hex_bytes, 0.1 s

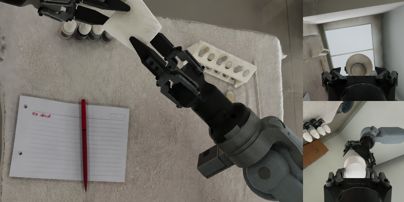R 195 502 172, -77 0 63, -48 -65 -59, 57. L 164 501 197, 98 -9 -17, -11 -98 -13, 92. Camera 700, 39 91 15, 92 -39 0

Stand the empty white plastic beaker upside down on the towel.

7F37FA79A80080080086C81B80078F80080080018D
